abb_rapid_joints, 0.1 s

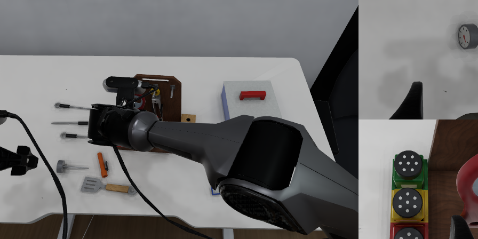R joints 62 137 -108 -42 55 88, 350 105 124, 58 -3 -81, -6 -100 0, 21. L joints 17 68 -24 -10 30 26, 216 348 158, 34 -1 -94, -1 -100 1, 80. Camera 9 -10 634, 56 1 -83, 2 -100 0
T_ROB_R: MoveAbsJ [62.5,137.4,-107.8,-42.3,55.1,87.8], vmax, fine, tool0;
T_ROB_R: g_MoveTo 21.4;
T_ROB_L: MoveAbsJ [16.8,68.0,-24.5,-10.4,30.4,26.0], vmax, fine, tool0;
T_ROB_L: g_MoveTo 79.7;

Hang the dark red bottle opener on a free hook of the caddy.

T_ROB_R: MoveAbsJ [62.6,136.7,-108.3,-42.3,55.5,87.5], vmax, fine, tool0;
T_ROB_R: g_MoveTo 0.0;
T_ROB_L: g_MoveTo 79.9;
